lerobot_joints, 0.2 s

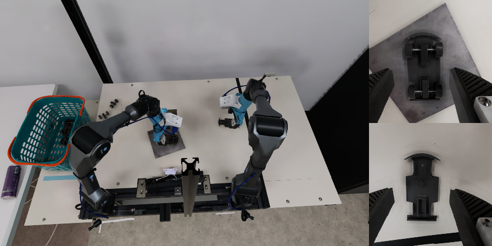R joints -13 105 -74 14 65 -99, 346 -299 188, 2 21 -98, 99 -14 -1, 73. L joints -38 107 -79 -12 62 70, 271 18 193, -5 -20 -98, -98 22 1, 68. Camera -172 -49 1061, 50 -2 -86, -5 -100 -1
{"right_j1.pos": -12.5, "right_j2.pos": 105.3, "right_j3.pos": -73.8, "right_j4.pos": 14.1, "right_j5.pos": 64.8, "right_j6.pos": -99.2, "right_grip.pos": 76, "left_j1.pos": -38.5, "left_j2.pos": 107.5, "left_j3.pos": -78.5, "left_j4.pos": -12.2, "left_j5.pos": 61.6, "left_j6.pos": 70.3, "left_grip.pos": 71}

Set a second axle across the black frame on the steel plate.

{"right_j1.pos": -12.5, "right_j2.pos": 105.3, "right_j3.pos": -73.8, "right_j4.pos": 14.1, "right_j5.pos": 64.9, "right_j6.pos": -99.2, "right_grip.pos": 78, "left_j1.pos": -38.4, "left_j2.pos": 107.4, "left_j3.pos": -78.1, "left_j4.pos": -12.2, "left_j5.pos": 61.4, "left_j6.pos": 70.3, "left_grip.pos": 72}
